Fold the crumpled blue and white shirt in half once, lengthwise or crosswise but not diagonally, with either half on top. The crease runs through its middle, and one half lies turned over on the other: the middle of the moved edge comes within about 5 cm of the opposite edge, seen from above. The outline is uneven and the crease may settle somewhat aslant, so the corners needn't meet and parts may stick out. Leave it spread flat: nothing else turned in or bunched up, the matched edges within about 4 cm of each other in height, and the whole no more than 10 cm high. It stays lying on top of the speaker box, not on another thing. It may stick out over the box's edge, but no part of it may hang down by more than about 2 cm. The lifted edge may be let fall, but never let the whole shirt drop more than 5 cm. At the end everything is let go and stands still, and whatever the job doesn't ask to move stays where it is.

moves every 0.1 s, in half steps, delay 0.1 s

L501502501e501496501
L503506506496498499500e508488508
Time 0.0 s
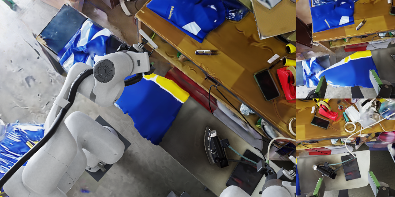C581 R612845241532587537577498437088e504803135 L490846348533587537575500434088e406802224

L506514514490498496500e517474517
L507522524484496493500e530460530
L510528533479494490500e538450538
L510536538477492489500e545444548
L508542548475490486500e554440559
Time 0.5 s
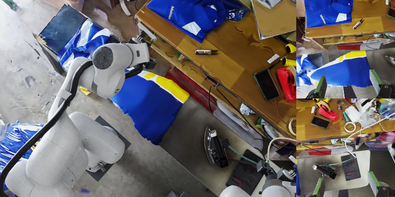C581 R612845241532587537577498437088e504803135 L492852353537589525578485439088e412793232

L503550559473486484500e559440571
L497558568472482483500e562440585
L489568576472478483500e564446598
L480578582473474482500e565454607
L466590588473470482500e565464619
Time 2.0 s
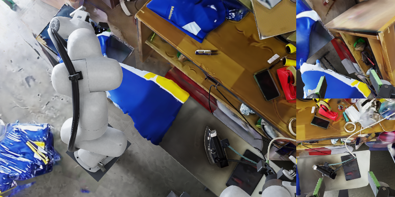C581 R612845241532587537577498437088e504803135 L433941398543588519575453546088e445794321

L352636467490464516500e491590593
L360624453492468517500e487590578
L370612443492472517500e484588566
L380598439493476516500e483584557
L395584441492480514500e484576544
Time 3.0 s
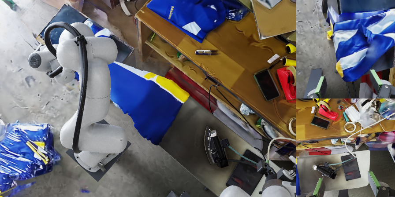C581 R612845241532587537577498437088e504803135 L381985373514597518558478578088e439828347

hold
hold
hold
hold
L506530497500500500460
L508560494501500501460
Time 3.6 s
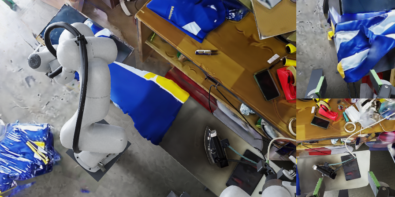C581 R612845241532587537577498437088e504803135 L381986373514597518558477578086e438831348

L508574492501502501460
L506570494500502503460
L507562499500502500470
L507562496500502500479
L507568493501500501489
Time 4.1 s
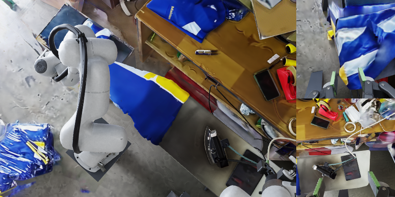C581 R612845241532587537577498437088e504803135 L384999371514597517560478577037e437844351

L507566496
L507560496501502501500
L501538499
L500528500
L503526500
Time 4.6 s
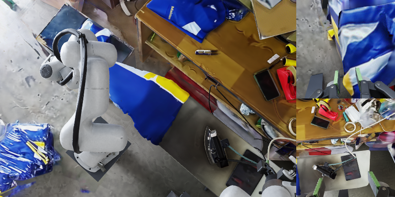C581 R612845241532587537577498437088e504803135 L385999369514597518560477577036e436856352

L504532496
L500528497
L501518501
L501514501
L501516499
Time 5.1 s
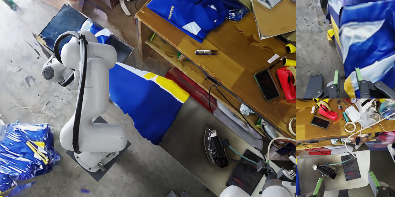C581 R612845241532587537577498437088e504803135 L386999369514597518560477577036e435860352

L499516499
L499516499
L500512500
L500506500
hold
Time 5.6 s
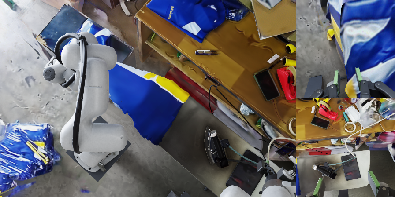C581 R612845241532587537577498437088e504803135 L387999368514597518560477577036e435864352

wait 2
L499506501499502501500
L499512501
L497512500
L499512499
L497512500
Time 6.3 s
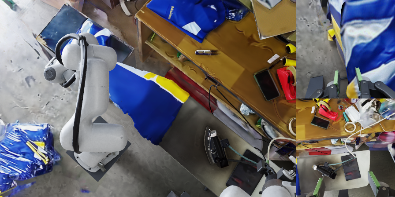C581 R612845241532587537577498437088e504803135 L386999368514598518561478576036e435866352

L499510501
L497514500e483508497
L499512501e480506497
L497510500
L497506500
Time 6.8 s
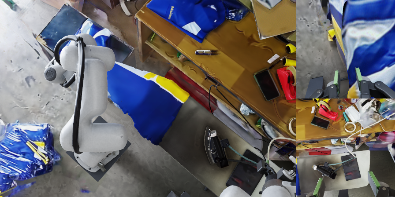C581 R612845241532587537577498437088e504803135 L386999368514597518561478576036e433867352

L500502500
hold
hold
hold
L501500499499502499465
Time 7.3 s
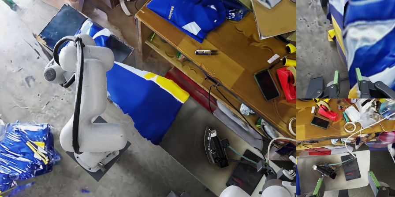C581 R612845241532587537577498437088e504803135 L386999368514597518561478576036e432868351

L500500500500502500465
L500500500500500500468
L500500500500500500477
L501500499500502500487
L500500500500500500491
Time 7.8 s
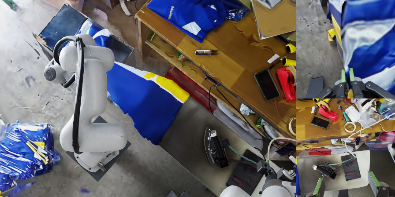C581 R612845241532587537577498437088e504803135 L386999368514598517562478576010e432868351

L500500500500500500492
L500500500500500500492
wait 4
L499478496487498499492
L499458490473498496492
L501440496467496493492
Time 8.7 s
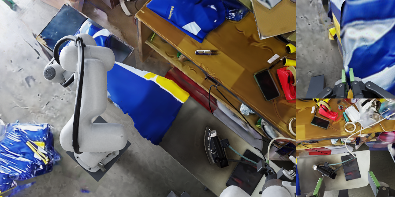C581 R612845241532587537577498437088e504803135 L386999368515598509561484578009e434865352

L506440500469492492492
L508446508472488489492
L508444517475488489492
L511440531482486490492
L511440534483484492492
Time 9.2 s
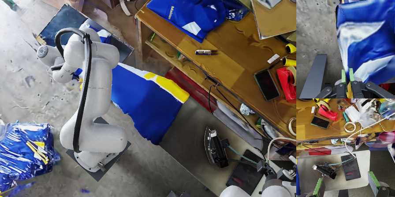C581 R612845241532587537577498437088e504803135 L387999372524597489551497586009e439856352

L514442537487486493492
L517442540493486493492
L518446541499486496492
L520448542499488496492
L521454547499490499492
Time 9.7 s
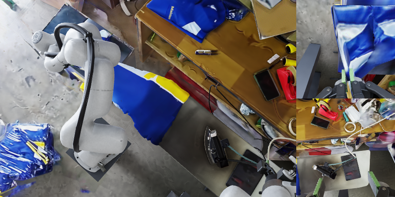C581 R612845241532587537577498437088e504803135 L391999382530595488539500592009e441849352

L521456550499492499492
L513474530
L506490508
L499502496
hold
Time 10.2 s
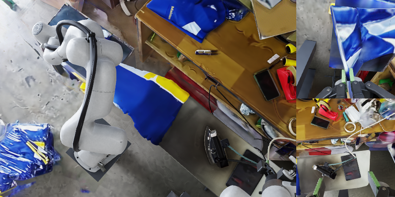C581 R612845241532587537577498437088e504803135 L394993388531594488535501594009e443845352

hold
hold
hold
hold
L520482528501494499492
L537462557504488499492
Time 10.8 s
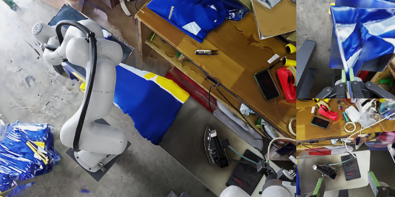C581 R612845241532587537577498437088e504803135 L394992390531594489534500594009e444844351

L540458574506490503492
L527472564506496506492
L513490547504498507492
L510506552504496507492
L513518561504494510492
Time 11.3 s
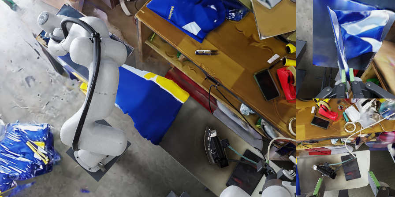C581 R612845241532587537577498437088e504803135 L402985406529595495529496596009e448843351

L516524558504496510492
L516530552504494513492
L513532552506490514492
L514532551507490513492
L516540550506490514492
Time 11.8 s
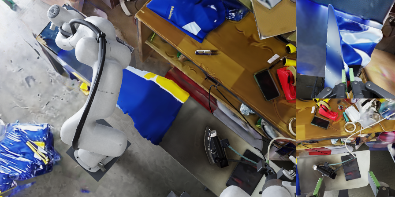C581 R612845241532587537577498437088e504803135 L406992421520598502523494597009e452851352

L513542550506488514492
L513540547506490511492
L511546542506490511492
L507546538506488511492
L508548537506490511492
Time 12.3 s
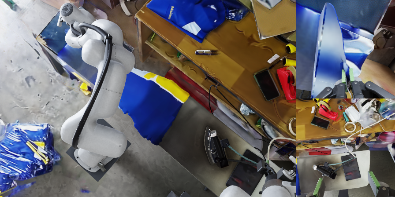C581 R612845241532587537577498437088e504803135 L410999432510599508514491599009e455863351

L506530520504494507492
L500522514504494504492
L499520513503494503492
L503530514503494506492e484526499
L503528511503494506492e483522500
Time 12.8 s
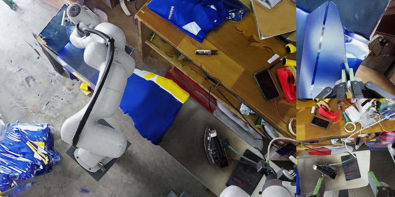C581 R612845241532587537577498437088e504803135 L411999436504599511509488599009e455871351

L501518510
L499514507501498501492
L500518506
L500518506501496504492
L501514507
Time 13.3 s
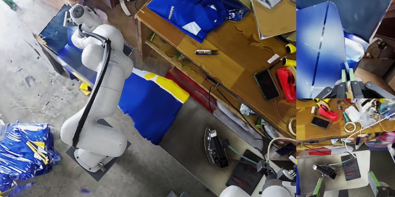C581 R612845241532587537577498437088e504803135 L412999438503599513506487599009e452875350

L500510503e489504500
L499506501e490498501
L496502501
hold
hold
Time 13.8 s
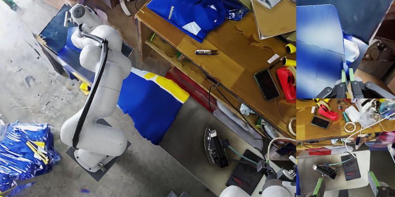C581 R612845241532587537577498437088e504803135 L412999439502599514506486599009e450876350

hold
hold
hold
hold
L500500500501498501522
L500500500501498501522
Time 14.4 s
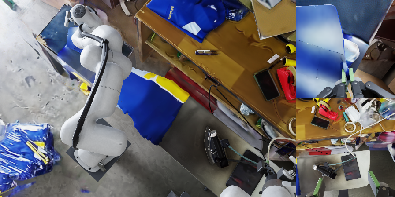C581 R612845241532587537577498437088e504803135 L412999439501599514505486599010e451876350

L500500500500500500522
L501498499500500500519
L500500500500500500510
hold
hold
